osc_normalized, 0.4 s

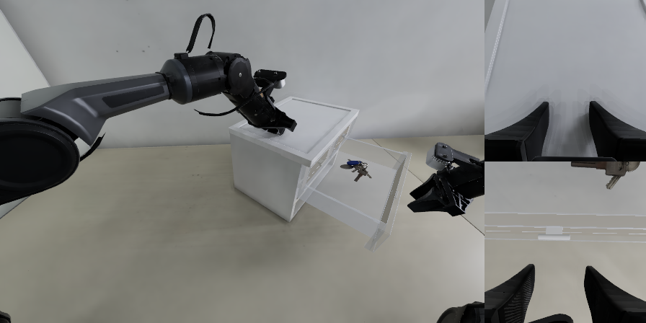R 271 -440 110, 28 37 -89, 73 -68 -5, 46. L 418 -106 244, 51 -47 -72, -69 -73 0, 39. Camera -13 -30 462, 79 3 -61, 0 -100 -4

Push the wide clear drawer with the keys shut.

[0.196, 0.218, 0.011, 0.069, -0.085, 0.009, 0.07, 0.000, -0.004, 0.000, 0.000, 0.000, 0.000, 0.24]
